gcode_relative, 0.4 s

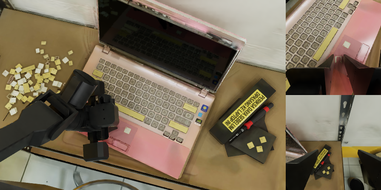R 356 -311 263, 74 1 -67, 0 -100 -1, 85. L 277 113 31, 22 -52 -82, -94 -33 -4, 20. Camera 127 -4 877, 27 7 -96, 25 -97 0

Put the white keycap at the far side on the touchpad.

T2 G91 G1 X5.8 Y15.9 Z27.7 A0.3 B-0.7 C2.6 S19.6
